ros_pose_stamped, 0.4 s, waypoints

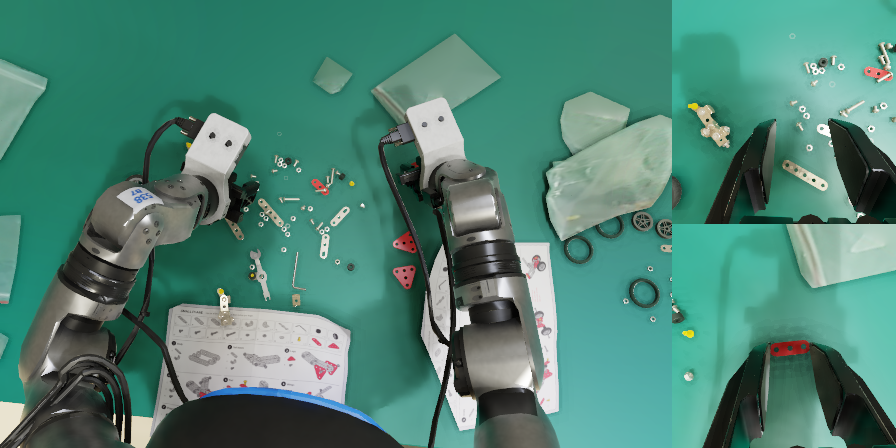R 404 -69 30, 49 30 -82, 49 -87 -3, 27. L 342 150 52, 54 -20 -82, -33 -94 2, 37. Camera 107 -7 723, 28 4 -96, 15 -99 0
right_pose: {position: {x: 0.4035, y: -0.0690, z: 0.0296}, orientation: {x: -0.924, y: -0.239, z: -0.286, w: 0.087}}
right_gripper: {position: 0.0275}
left_pose: {position: {x: 0.3417, y: 0.1497, z: 0.0524}, orientation: {x: 0.941, y: -0.156, z: 0.294, w: 0.059}}
left_gripper: {position: 0.0370}

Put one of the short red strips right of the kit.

right_pose: {position: {x: 0.4063, y: -0.0768, z: 0.0107}, orientation: {x: -0.926, y: -0.234, z: -0.285, w: 0.080}}
right_gripper: {position: 0.0412}
left_pose: {position: {x: 0.3485, y: 0.0670, z: 0.0411}, orientation: {x: 0.926, y: -0.239, z: 0.282, w: 0.075}}
left_gripper: {position: 0.0367}
